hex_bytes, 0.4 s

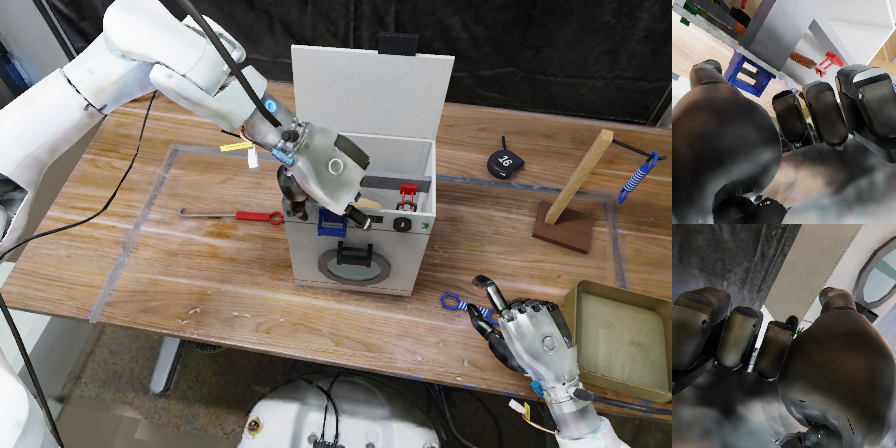R 220 686 310, -52 40 75, -6 87 -50, 36, tips 2 -134 244, 3 -179 244, 13 -140 144, 30 -147 140, 45 -146 123. L -8 584 398, 3 96 26, 99 1 -12, 70, tips -48 120 241, -50 203 242, -17 145 148, 0 152 138, 18 158 127. Camera 887, 0 84 54, 100 0 0

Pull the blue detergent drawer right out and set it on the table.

8008008008008008009698008008008008008008008008008008008008008008007F781792B7F77FA80145E800800800800800800800800800800800800800800800
